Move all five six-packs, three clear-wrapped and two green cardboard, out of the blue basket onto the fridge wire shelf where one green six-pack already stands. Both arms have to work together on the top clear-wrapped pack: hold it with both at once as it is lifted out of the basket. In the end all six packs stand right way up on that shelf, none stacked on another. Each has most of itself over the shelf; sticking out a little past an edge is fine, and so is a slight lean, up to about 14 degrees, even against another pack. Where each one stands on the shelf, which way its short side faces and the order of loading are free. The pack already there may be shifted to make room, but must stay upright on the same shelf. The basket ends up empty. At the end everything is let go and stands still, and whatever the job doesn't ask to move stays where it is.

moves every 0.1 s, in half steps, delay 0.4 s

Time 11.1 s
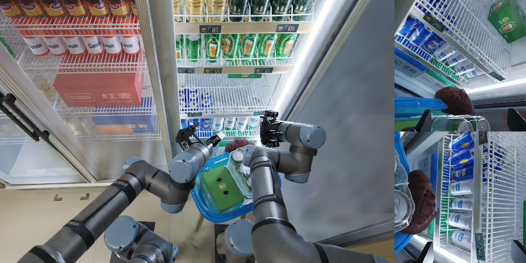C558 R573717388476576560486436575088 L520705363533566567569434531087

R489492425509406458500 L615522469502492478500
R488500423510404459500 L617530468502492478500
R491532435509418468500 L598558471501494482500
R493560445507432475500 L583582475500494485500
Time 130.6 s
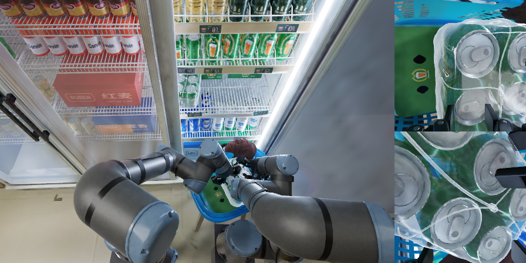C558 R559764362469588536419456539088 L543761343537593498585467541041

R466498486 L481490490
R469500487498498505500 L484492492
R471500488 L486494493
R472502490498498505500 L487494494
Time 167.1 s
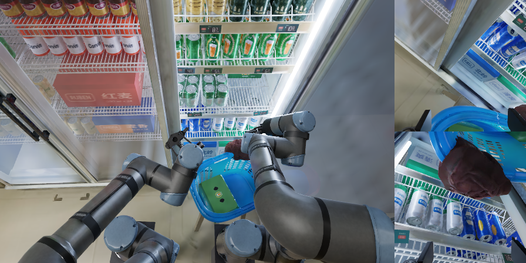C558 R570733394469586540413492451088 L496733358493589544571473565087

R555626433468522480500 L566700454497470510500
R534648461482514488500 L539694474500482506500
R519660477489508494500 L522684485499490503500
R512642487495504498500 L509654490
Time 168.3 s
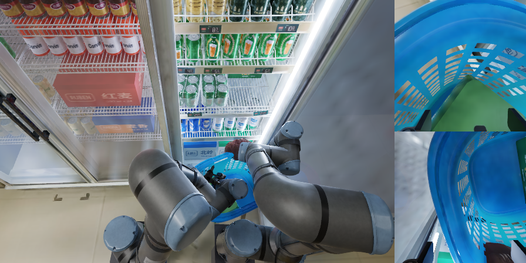C558 R588764370496600508402497481088 L519787344471590532545483587087

hold
hold
hold
hold
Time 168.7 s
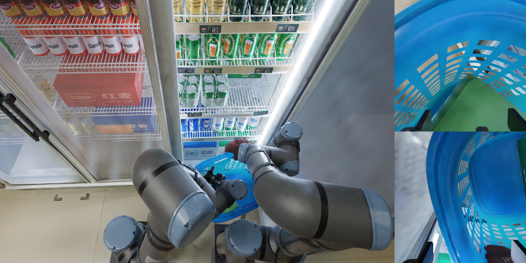C558 R588765370496600508402497481088 L519788344471590532545483587087

R503512501 L500512500
R504526500501500497500 L499524498
R505542502 L499538498
R507552501 L499550498501500502500
R504554500 L499552498
R502550499 L498552501
R497540497 L501542502
R492532497 L503534503
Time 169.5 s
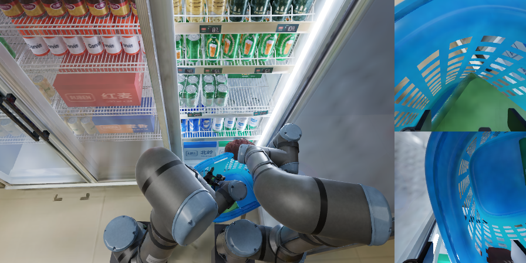C558 R588768370496600508402498481088 L519791344471590532545483587087

R487520494 L509520507
R484512493 L515510509
R489506494 L514504507
R492504497 L511500506
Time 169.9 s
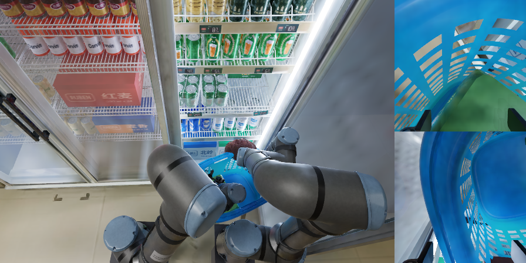C558 R589774370497600508402498481088 L518797343470590532546484587087

R495500498 L506500504
R498500501 L503500503
hold
hold
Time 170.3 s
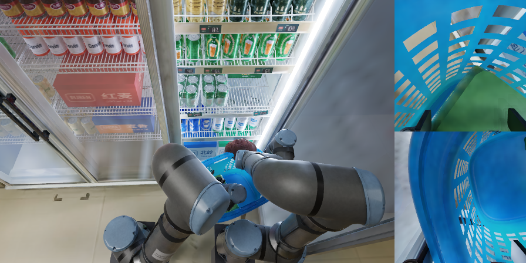C558 R587776369497600508402498481088 L520799344470590532546484587087

hold
R499500498
R497500499
R497500497
R495500498
R494500496
R493500499
R492500497
R500500500
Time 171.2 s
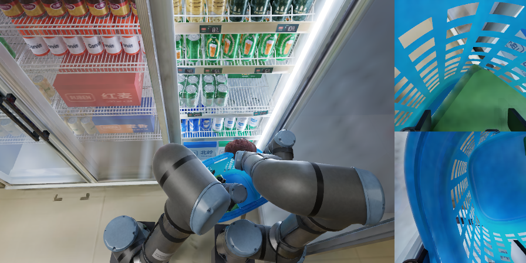C558 R586776369497600508402499481088 L520799344470590532546484587087

hold
R503500501
R504502500
R505502502
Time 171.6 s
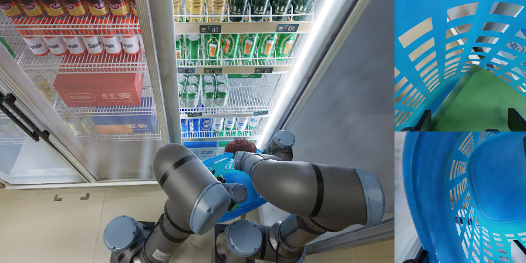C558 R586776369497600508402499481088 L520799344470590532546484587087

R503502503
R503502503
hold
hold
hold
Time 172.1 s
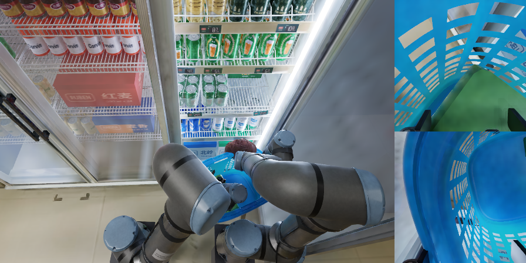C558 R586776369497600508402499481088 L520799344470590532546484587087

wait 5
L505498502
R497500499 L510496504
L518496508
L523494510
L528496510
L531496513
L534498514
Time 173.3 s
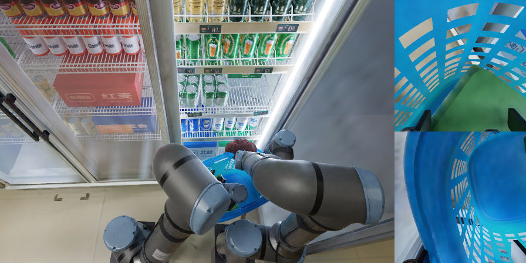C558 R587776369497600508402499481088 L520799344470590532546483587087

L536498515
L536498515
L539498517
R500500500 L500500500
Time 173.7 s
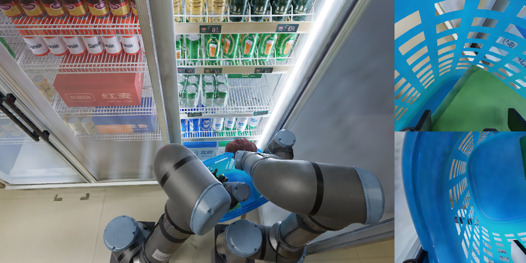C558 R587776369497600508402499481088 L523798346470590533546483587087

hold
R503500501 L492498497
R503502501 L490498496
R505500502 L490498496
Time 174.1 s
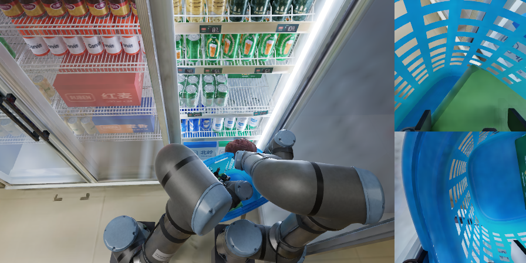C558 R587776369497600508402499481088 L526798347470590533546484587087

R505500502 L494496496
R505500502 L497498497
R503500503
hold
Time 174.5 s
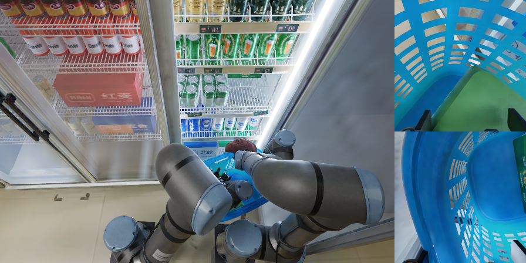C558 R587776369497600508402499481088 L526798347470590533546483587087

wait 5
R499500498 L503504501
R496498495 L505508502
R496498495 L510506504
R496498495 L516504507
R496500495 L519502510
R497500497 L521500509
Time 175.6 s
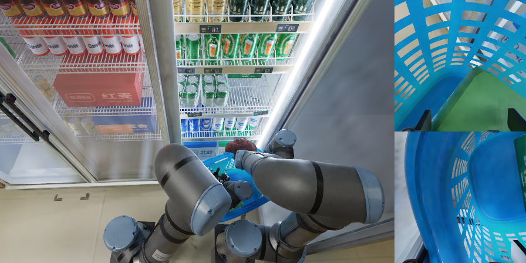C558 R587776370497600508402498481088 L525798347470590532546483587087

L518498508
L521498509
L521498509
L521498509
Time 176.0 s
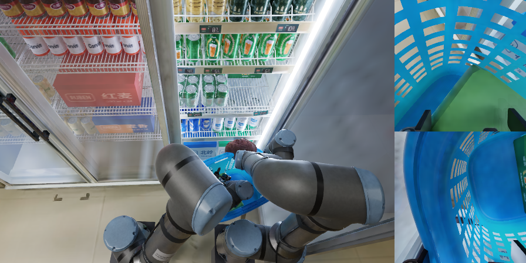C558 R587776369497600508402498481088 L527798347470590532546484587087

L520500507
L518500508
L517500506
L516500507
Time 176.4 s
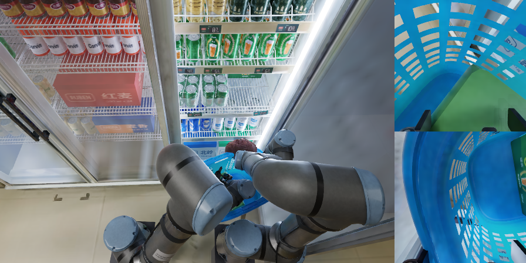C558 R587776369497600508402499481088 L528798348470590532546484587087

R500500500 L500500500
hold
R503500501 L497500499
R503502501 L497498499
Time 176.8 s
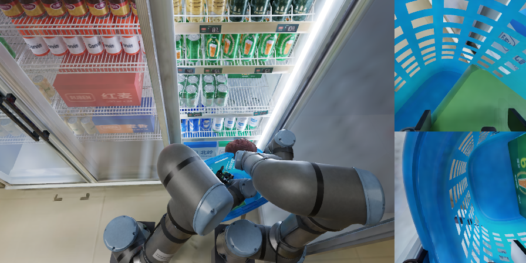C558 R587776369497600508402499481088 L530797349470590532546484587087

L495498498
L497496499
hold
hold
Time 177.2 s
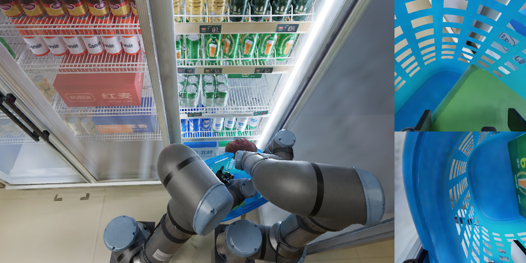C558 R587776369497600508402499481088 L530797349470590532546484587087

hold
R501498504
hold
hold
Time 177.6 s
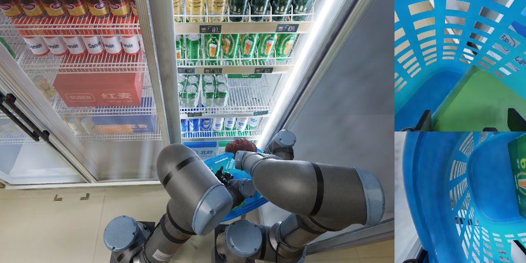C558 R587776369497600508402499481088 L530797349470590532546484587087

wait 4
R507496501 L495500498
R513492506 L492500497500502500500
R508468503 L494498496502510495500
R498446501499502503500 L500496496504516490500
R459442489495510515500 L504496494507524484500
R423446475493518526500 L507494495508528482500
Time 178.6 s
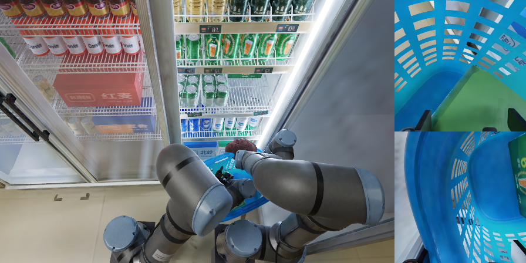C558 R587776369497600508402498481088 L529797348470590532546484587087

R388464463489526537500 L509494494510530481500
R361482455486532545500 L507492495510532483500
R352504450483536548500 L509492494512532482500
R347522447479536549500 L509494494512532482500
